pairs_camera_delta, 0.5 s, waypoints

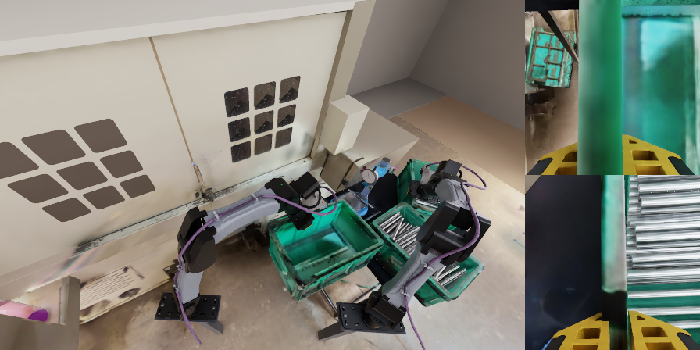R 657 80 904, 19 20 96, 92 30 -24, 8. L 151 166 744, 43 51 74, 41 62 -67, 8. Camera 858, 1 -66 -75

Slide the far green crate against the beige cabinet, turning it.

R: position x=-15 y=-24 z=+27 rotation rx=-0.2 ry=+4.8 rz=+4.7 grip=-8 | L: position x=+0 y=+0 z=+0 rotation rx=+0.0 ry=+0.0 rz=+0.0 grip=-8
